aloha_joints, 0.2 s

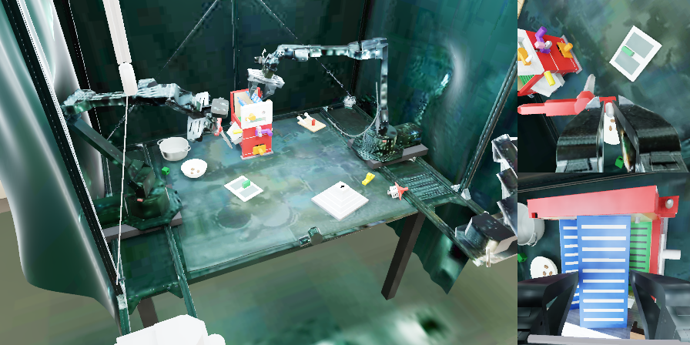R joints -30 10 -6 -1 58 65, 251 -26 238, 25 38 -89, -1 -92 -40, 46. L joints -28 -41 34 29 73 4, -18 227 297, 20 -58 -79, -75 42 -51, 7. Camera -1021 484 936, 73 -30 -62, -38 -93 0
[-0.494, -0.724, 0.588, 0.507, 1.265, 0.076, 0.13, -0.525, 0.177, -0.111, -0.018, 1.012, 1.129, 0.84]

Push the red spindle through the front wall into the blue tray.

[-0.494, -0.724, 0.588, 0.507, 1.265, 0.076, 0.00, -0.500, 0.237, -0.198, -0.075, 1.131, 1.155, 0.00]
